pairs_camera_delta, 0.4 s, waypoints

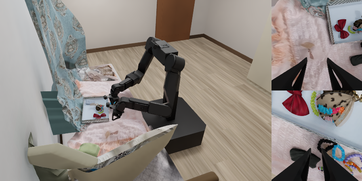R -209 130 1882, -18 88 44, -51 -46 73, 29. L -173 208 1612, -48 72 50, 3 -56 83, 55. Base. Camera 1220, 0 -83 -56

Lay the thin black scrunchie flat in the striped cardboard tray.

R: position x=+4 y=+7 z=+4 rotation rx=+0.8 ry=+0.1 rz=-0.7 grip=-1 | L: position x=+4 y=+2 z=+2 rotation rx=+0.0 ry=+0.0 rz=-0.1 grip=+1 | base forward=+0 left=+0 turn_left=+0.0
